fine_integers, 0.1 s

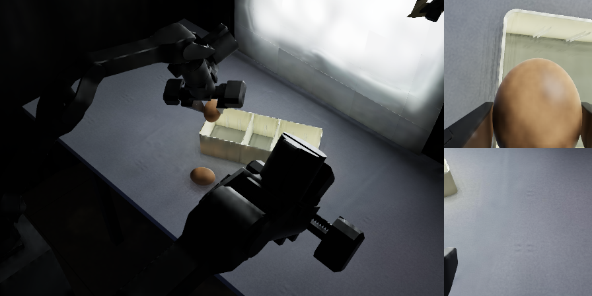R 353 -242 274, 76 2 -65, 2 -100 -1, 86. L 530 170 110, 35 5 -94, 52 -84 15, 40. Camera -28 -432 830, 49 49 -72, 71 -70 0
35344,-24150,27381,-28403,-174,-12966,8600,53027,17033,10961,29147,8660,5445,4010

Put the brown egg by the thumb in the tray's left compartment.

35339,-24171,27358,-28405,-157,-12975,8600,53796,15910,10671,29526,7839,5684,3444
